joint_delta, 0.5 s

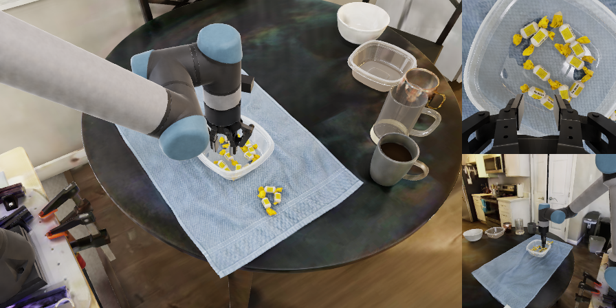R joints -198 -73 117 -134 -90 -57, 526 -33 79, 1 0 -100, 62 -78 1, 33. Camera 219 -508 768, 35 51 -79, 82 -57 0

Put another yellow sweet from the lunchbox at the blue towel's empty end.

R500538517448500499501
